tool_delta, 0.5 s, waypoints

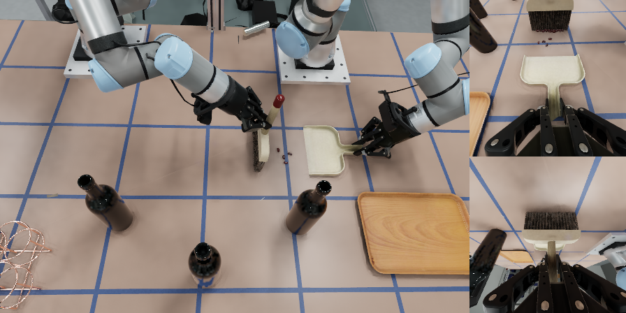R 110 654 477, 71 70 0, 0 0 100, 20. L 408 781 478, -55 83 0, 0 0 100, 27. Camera 801, 4 87 49, 100 -4 0

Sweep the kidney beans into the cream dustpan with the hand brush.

R469499529500500500480 L500500500500500500473
